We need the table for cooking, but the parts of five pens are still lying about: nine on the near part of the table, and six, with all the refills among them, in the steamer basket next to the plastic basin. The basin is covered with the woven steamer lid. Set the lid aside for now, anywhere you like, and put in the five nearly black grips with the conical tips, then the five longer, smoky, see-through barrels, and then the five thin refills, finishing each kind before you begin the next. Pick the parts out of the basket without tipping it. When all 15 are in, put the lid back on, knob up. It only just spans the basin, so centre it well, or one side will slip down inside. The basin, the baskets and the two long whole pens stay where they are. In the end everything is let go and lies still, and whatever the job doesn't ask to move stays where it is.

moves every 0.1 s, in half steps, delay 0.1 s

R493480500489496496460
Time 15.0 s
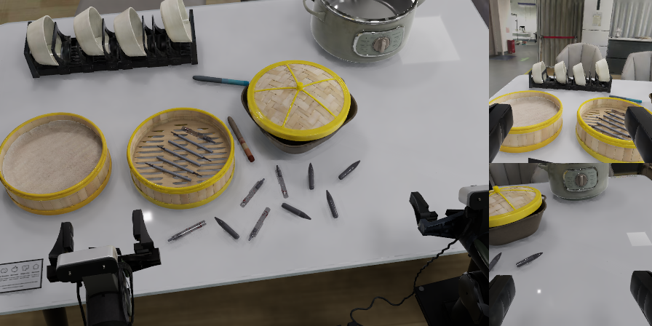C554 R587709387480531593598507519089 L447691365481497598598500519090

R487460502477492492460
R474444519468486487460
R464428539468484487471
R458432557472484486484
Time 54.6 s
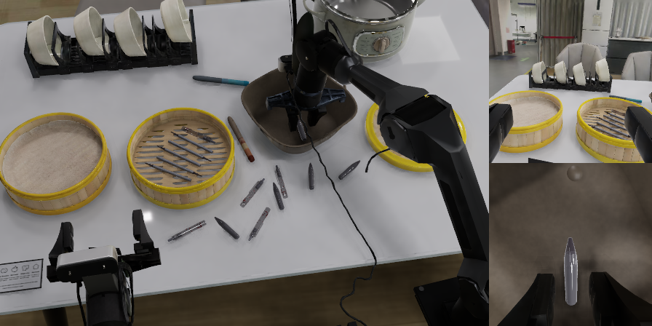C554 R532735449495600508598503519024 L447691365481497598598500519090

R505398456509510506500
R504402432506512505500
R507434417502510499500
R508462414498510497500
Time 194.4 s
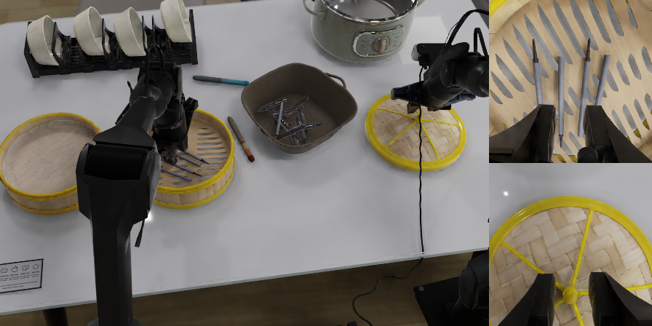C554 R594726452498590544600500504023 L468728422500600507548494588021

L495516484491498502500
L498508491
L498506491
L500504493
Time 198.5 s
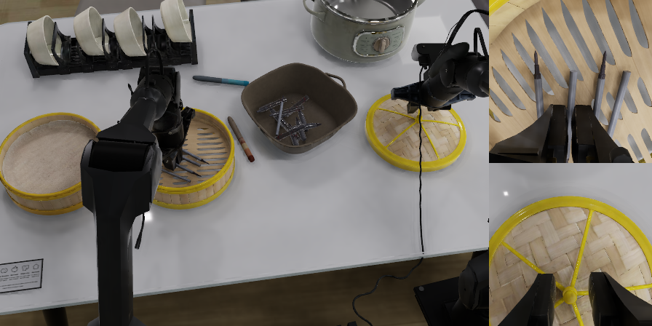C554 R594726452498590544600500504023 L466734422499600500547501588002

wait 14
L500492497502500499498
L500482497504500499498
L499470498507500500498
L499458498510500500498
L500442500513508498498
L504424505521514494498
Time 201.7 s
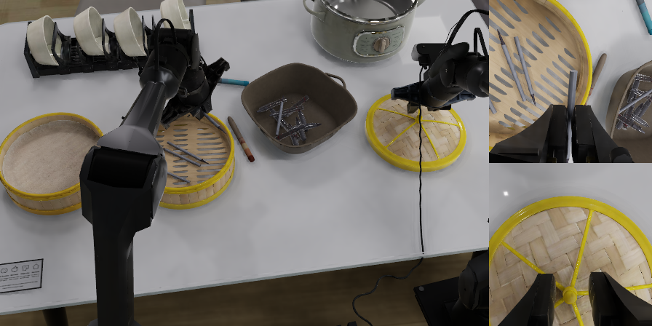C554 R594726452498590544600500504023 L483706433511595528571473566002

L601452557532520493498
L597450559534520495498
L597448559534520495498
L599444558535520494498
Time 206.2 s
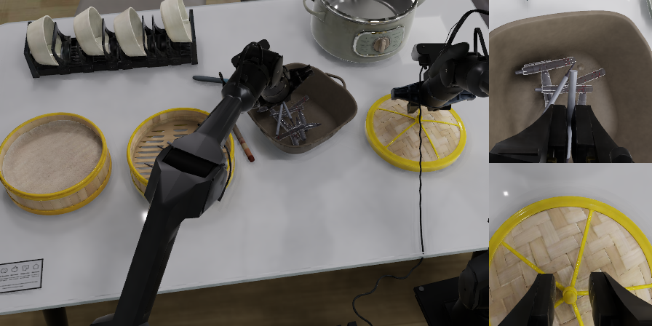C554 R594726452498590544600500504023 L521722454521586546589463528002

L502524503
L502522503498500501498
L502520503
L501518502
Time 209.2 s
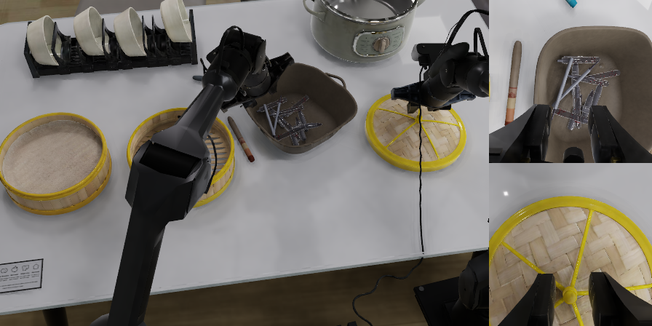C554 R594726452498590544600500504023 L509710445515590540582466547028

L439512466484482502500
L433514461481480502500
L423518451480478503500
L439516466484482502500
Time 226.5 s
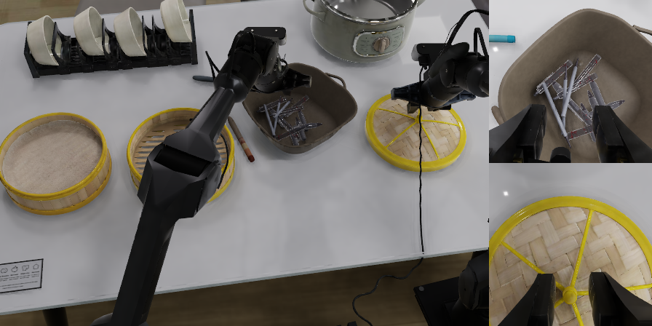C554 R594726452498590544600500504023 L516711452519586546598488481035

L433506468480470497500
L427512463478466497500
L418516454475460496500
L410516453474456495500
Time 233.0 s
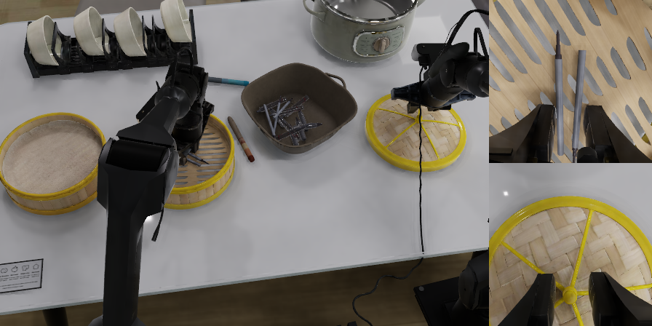C554 R594726452498590544600500504023 L473734428490599506553500585014

L496502495496498501494
L496502495496498501494
L496502495496498501494
L496502495
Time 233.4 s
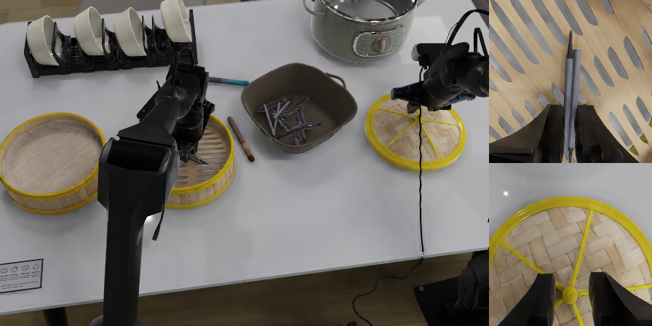C554 R594726452498590544600500504023 L473734428490599506553500585007

L496502495
L496502495
L496502495
L498502494
L498502494
L498502494
L498502494
L498502494
L498502494
L498502494
L498502494
L499500496
L499482496502504499494
L499462496506506498494
L499432496512520496494
L500400500519534496494
L508374511528544494494
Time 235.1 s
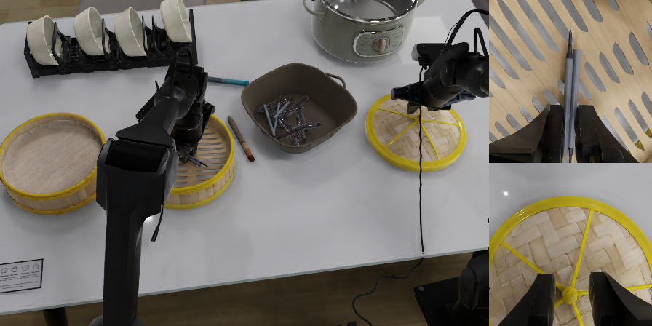C554 R594726452498590544600500504023 L473731426491599506557500582007

L513364518532548493494
L528376524532548496494
L540384530532548496494
L557398539533548498494
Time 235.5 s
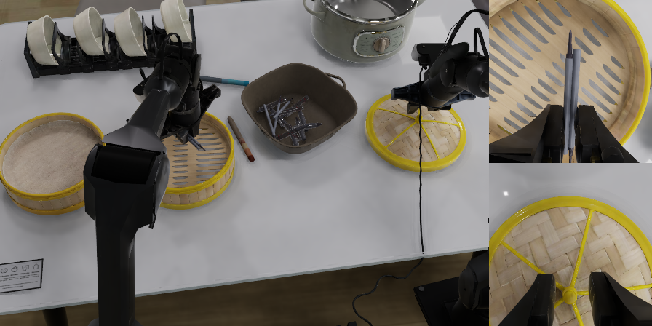C554 R594726452498590544600500504023 L475716428497598518574490566007

L574406542533550498494
L564426535528538497494
L568440537526538498494
L574452542524540499494
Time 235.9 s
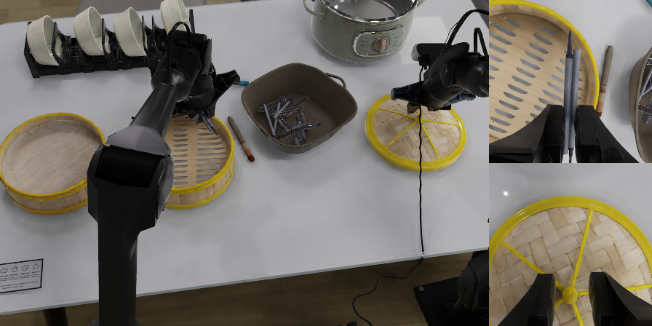C554 R594726452498590544600500504023 L483708432503596527587484547007

L563456537523534500494
L570456540526536501494
L578456544527540500494
L564454539526534498494
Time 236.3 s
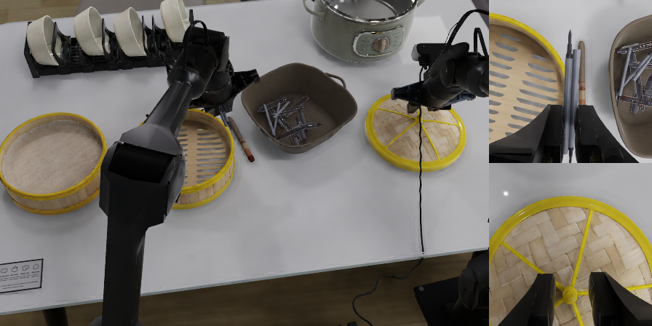C554 R594726452498590544600500504023 L492708436506595530594484530007

L571452541530536500494
L580448547534538499494
L571444544533532498494
L577442549536536498494
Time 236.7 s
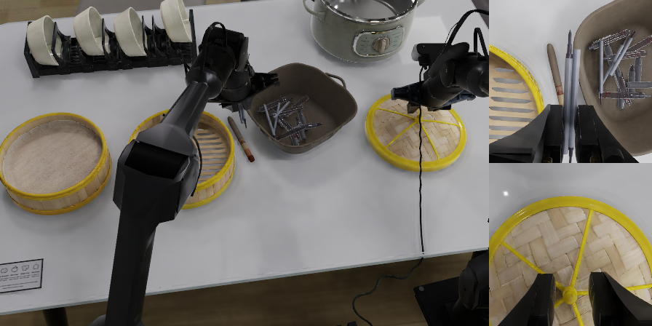C554 R594726452498590544600500504023 L501710440510594532598485512007

L582440556540538497494
L570438550538532497494
L573442550540534497494
L574442552542534496494
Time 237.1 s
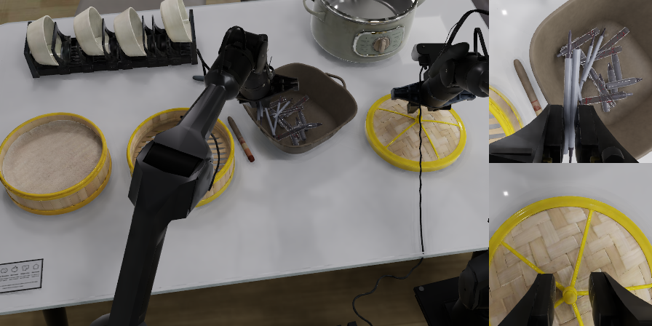C554 R594726452498590544600500504023 L510713444514593535599488494007

L571438554542532496494
L565440553545532496494
L557438549544530495494
L550434547544526495494
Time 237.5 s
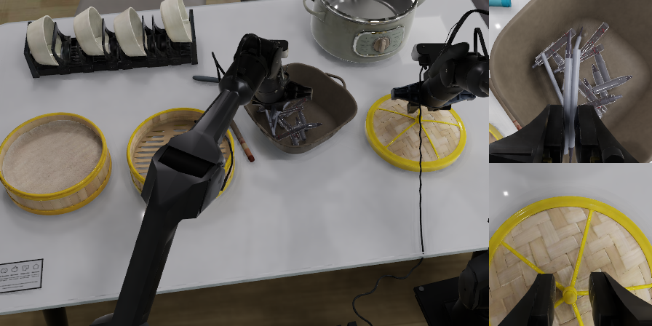C554 R594726452498590544600500504023 L517718446516592536597492478007

L550428553546524491494
L547420555546518488494
L543416553546520488494
L539416551544522489494
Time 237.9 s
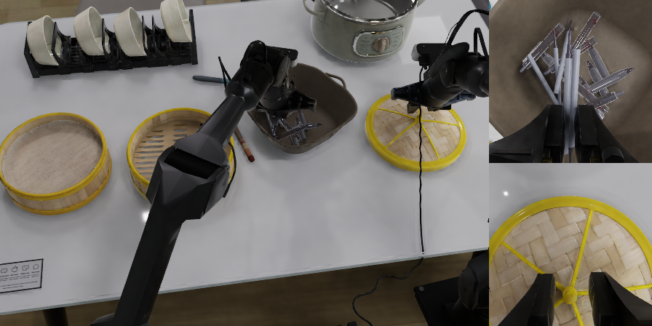C554 R594726452498590544600500504023 L520722447516592535595496468007

L537418550544526492494
L536424548542526493494
L536424548541522492494
L538418547540514487494
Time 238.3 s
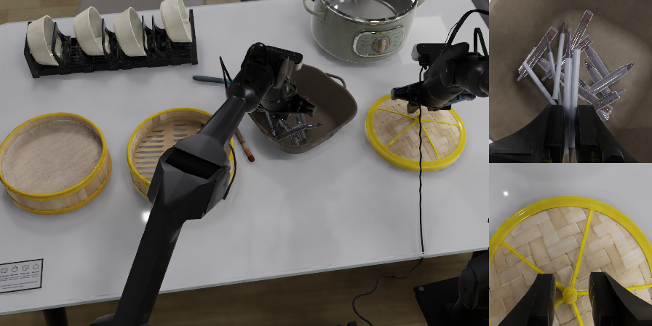C554 R594726452498590544600500504023 L520724447516592536590501457007

L536410545538508484494
L535408546537506482494
L535406546537506482494
L534404545537506482494
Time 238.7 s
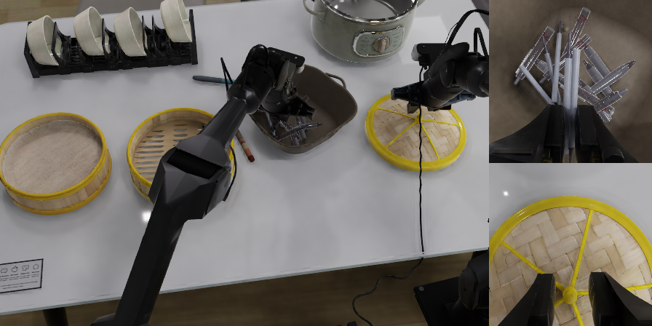C554 R594726452498590544600500504023 L520725448516592536589502455007

L530414540535504484494
L526430535529502486494
L522452529523502488494
L513476520514500492494
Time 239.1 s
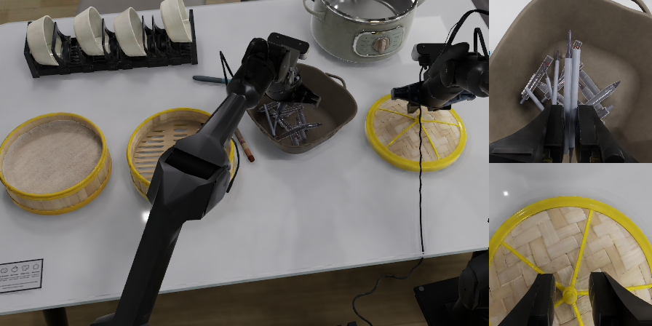C554 R594726452498590544600500504023 L523716451521587545588503453007

L506490515509500496494
L503496508
L501500504
hold
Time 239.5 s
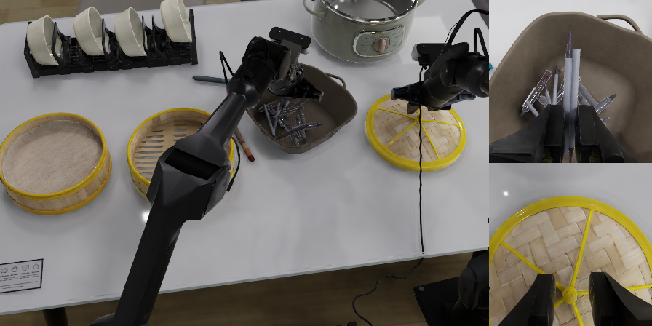C554 R594726452498590544600500504023 L525714453524584549588503453007

hold
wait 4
L500514500497500500494
L500528500496500501494
L500550500494500502494
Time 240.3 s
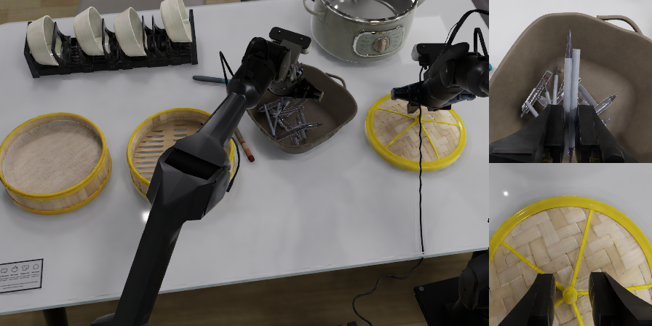C554 R594726452498590544600500504023 L525714453524584549588503453007

L499564498492500503494
L499566498492500503494
L500548500494500502494
L500536500
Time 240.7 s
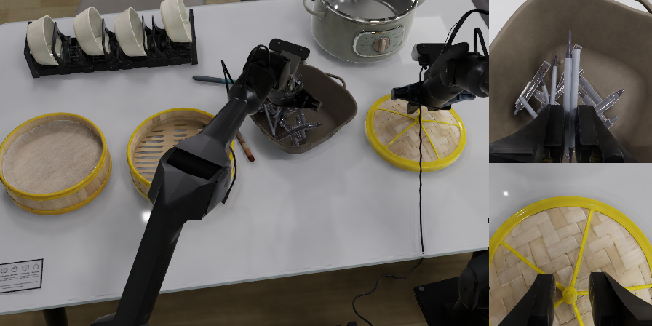C554 R594726452498590544600500504023 L524722453522586547588503453007

L500532500496500501494
L500530500
L500530500494500502494
L500528500
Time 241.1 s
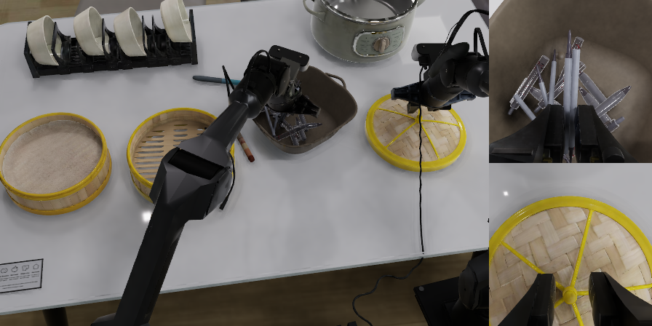C554 R594726452498590544600500504023 L524726453522586546588503453007

L500520500
L500516497496500501494
L500516497
L502518499494500502494
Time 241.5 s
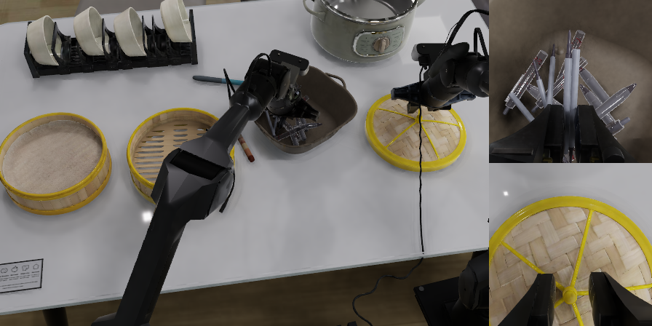C554 R594726452498590544600500504023 L524729453521587544588503453007

L502516499
L500512497
L498506494496500501516
L498504494496500501516
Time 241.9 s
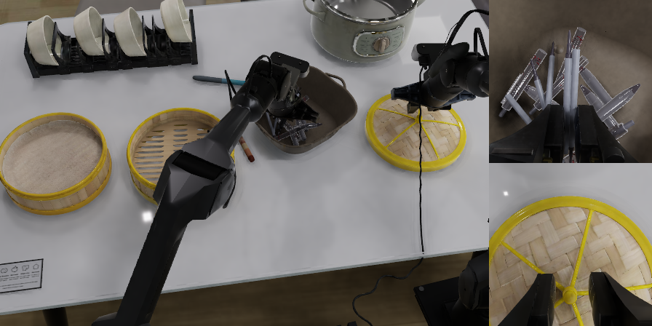C554 R594726452498590544600500504023 L525731453521588544588503453008

L499502496496500501512
L499502496
L499502496
L498504497
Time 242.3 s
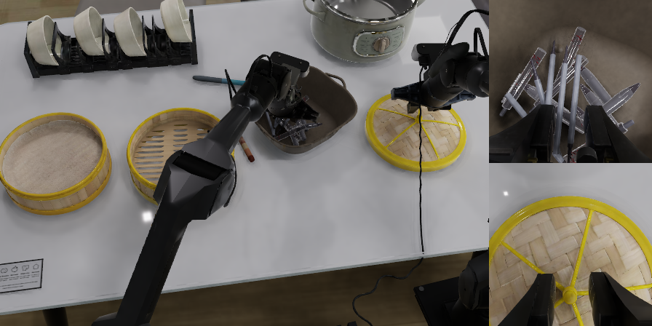C554 R594726452498590544600500504023 L524731453521588543588502453021

L499504498
hold
hold
hold
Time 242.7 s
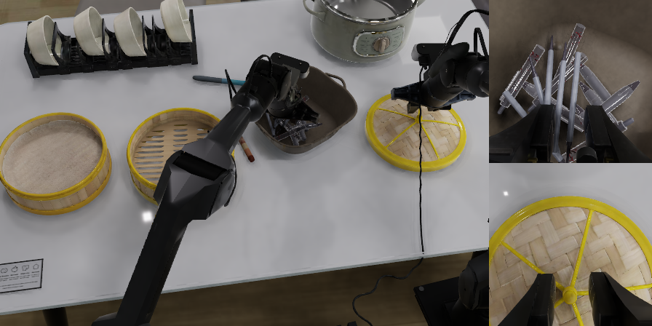C554 R594726452498590544600500504023 L524732453521588542588502453021

hold
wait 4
R497506490499498498500 L497484500
R496510481496498498500 L496468498502498499500
R496514481 L482446489500496500500
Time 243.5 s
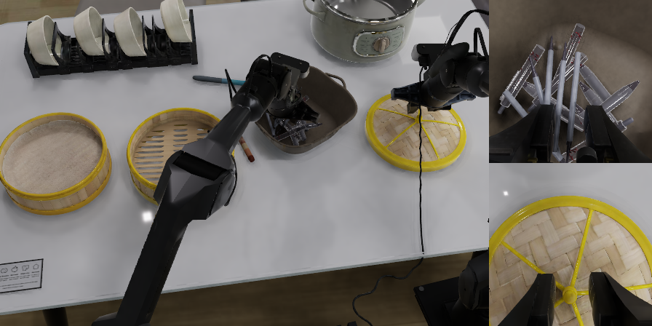C554 R594726452498590544600500504023 L524731453520589542588502453021

R496512488 L467428480496492501500
R494506495498498501500 L466430478496492501500
R493502498 L448446471491490502500
R493502498 L435462464488490504500
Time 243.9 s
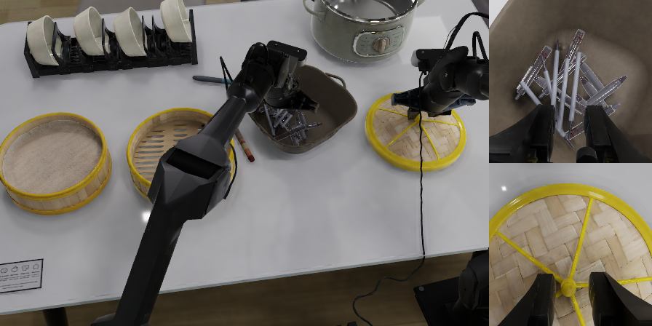C554 R594728450499591542600500504023 L522720450520589541589501454021

R493502498 L428472457485488504500
R495506496 L424480455485488504500
R496512498497500500500 L423486451485488504500
R496516498 L423492451486490505500
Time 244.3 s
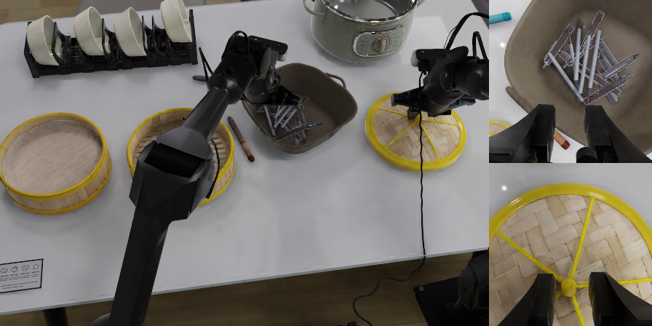C554 R594728450499591542600500504023 L511714444516592537591500459021

R496518498496500501500 L421496449486490505500
R494518499 L421498449486490505500
R494516499497498500500 L423502451485490504500
R494510499 L423504451484490505500
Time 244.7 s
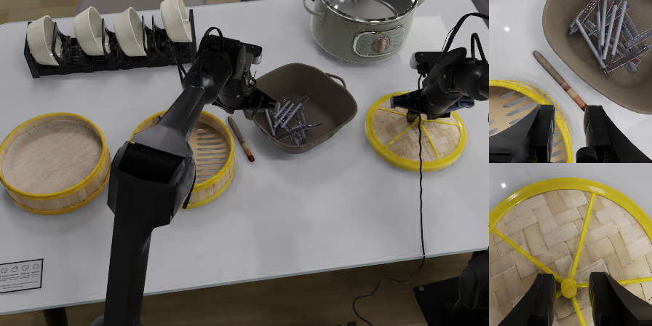C554 R594730450499592540600500504023 L498710436512594533594500465021

R494506499 L424508449484490505500
R494504499 L431512449484490505500
R496504501 L450518460486492505500
R494506499 L458522464486494505500
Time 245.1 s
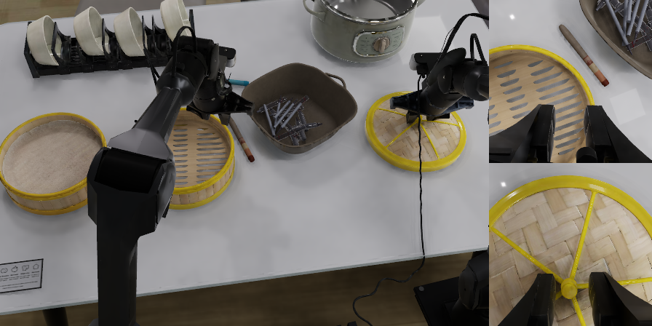C554 R594730450499592540600500504023 L487707430509595530595500470021

R497504500 L463526468484494505500
R497504500 L462528469484494505500
L464528472484494505500
L471528474486496505500
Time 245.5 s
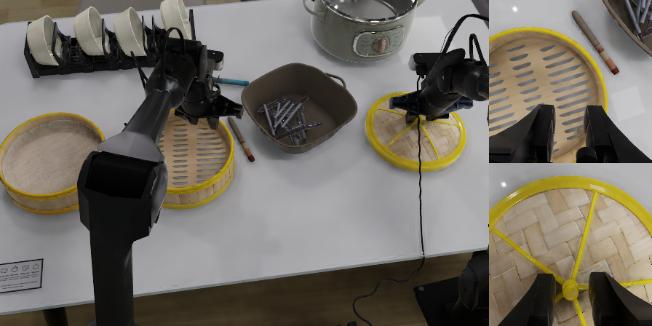C554 R593731450498592540600500504023 L482707426508596527596500473021

L478528477486496505500
L479532478486496505500
L479536478485494506500
L476538478482492506500
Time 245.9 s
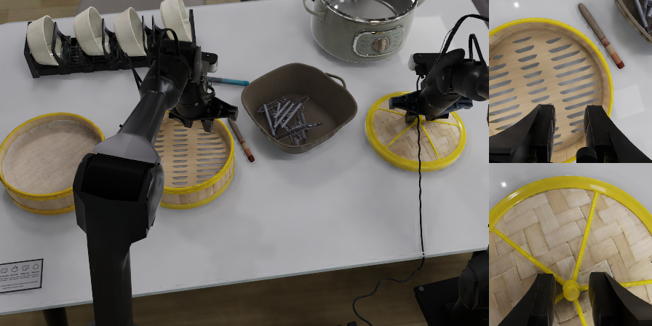C554 R593731450498592540600500504023 L480707425507596526597500474021

L477538480482492506500
L481536482485494506500
L485534484486496505500
L486534485486496505500
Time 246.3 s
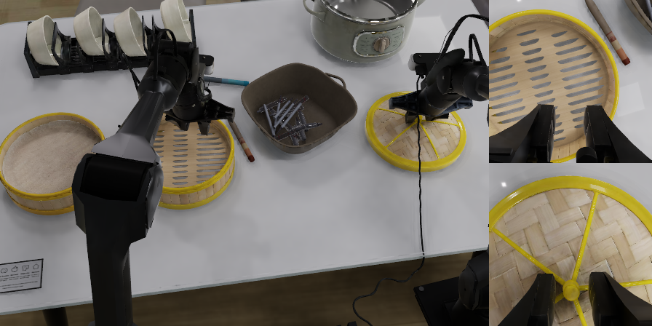C554 R593731450498592540600500504023 L479708424505597524597501477021

L489532486488496504500
L489532486488498504500
L489532486488498504500
L489528488488498504500
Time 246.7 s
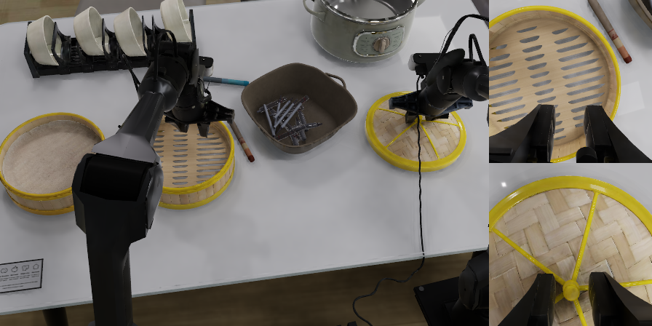C554 R593731450498592540600500504023 L478709423505597523597501477021

L492520493492498503500
L496514495
L499506498
hold
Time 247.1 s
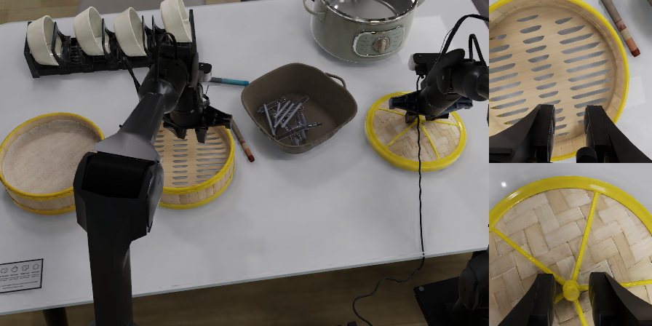C554 R593731450498592540600500504023 L477711422503598519598501478021

hold
R500500500498500501477
R500500500498500501477
R500500497497500500489
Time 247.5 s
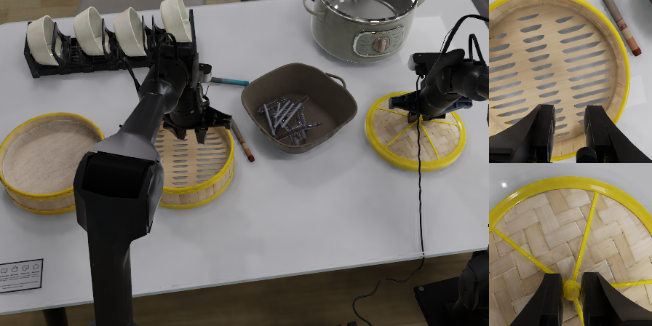C554 R593731450498591540600500505012 L477712422503598519598501478021

R500500497499500498490
R500500497497500500490
R502500499
R502500499
R499500498
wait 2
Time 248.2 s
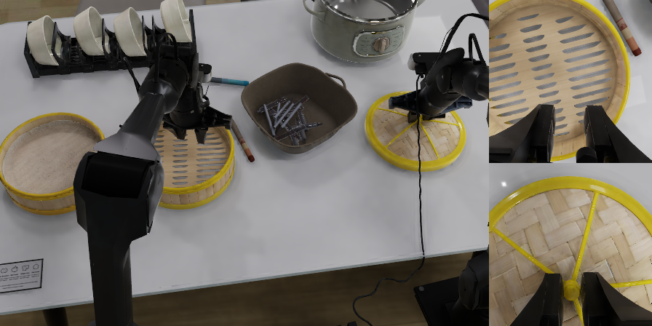C554 R593730450498592540600500505011 L477712422503598519598501478021

hold
R500488500500496500490
R500474500500494500490
R499446498500488500490
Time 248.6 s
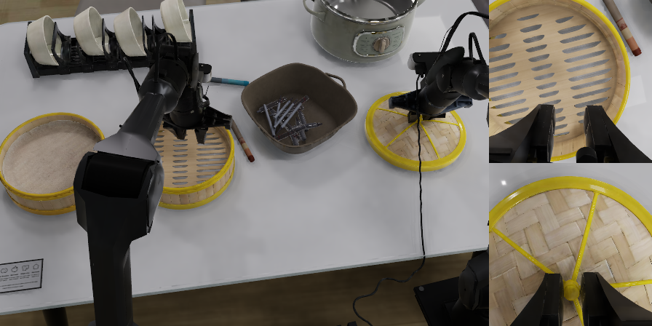C554 R593730450498592539600500506012 L477712422503598519598501478021

R500418500500488500490
R502384506506486501490
R502360513510486500490
R488356514511486502490
